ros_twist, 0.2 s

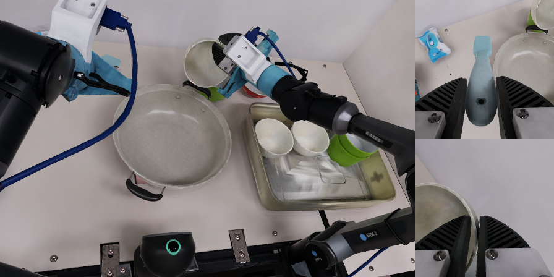R 439 -110 223, 88 36 -33, 48 -57 67, 9. L 273 174 300, 64 -26 -73, -37 -93 0, 30. Camera -107 193 734, 48 -35 -80, -18 -94 30

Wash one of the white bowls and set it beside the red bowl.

right_twist: {linear: {x: 0.057, y: -0.075, z: -0.027}, angular: {x: 0.16, y: 0.25, z: -0.28}}
right_gripper: {position: 0.000}
left_twist: {linear: {x: 0.000, y: 0.000, z: 0.000}, angular: {x: 0.00, y: 0.00, z: 0.00}}
left_gripper: {position: 0.000}
